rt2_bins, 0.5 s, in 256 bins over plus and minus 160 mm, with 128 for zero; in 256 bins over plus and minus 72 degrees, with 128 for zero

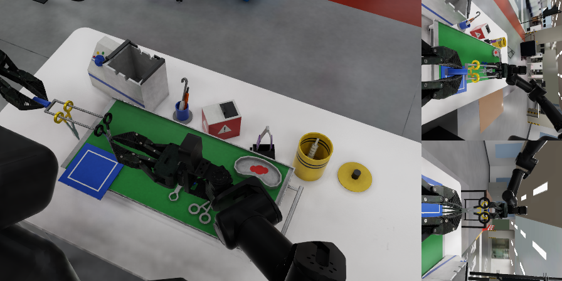R 382 98 190, 0 100 1, 100 0 0, 10. L 382 281 233, -1 -91 -42, -100 1 -1, 14. Camera -14 -316 1007, 50 23 -83, 42 -91 0

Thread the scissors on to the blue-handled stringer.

0 128 150 127 128 128 128 255 128 128 128 128 128 128 255
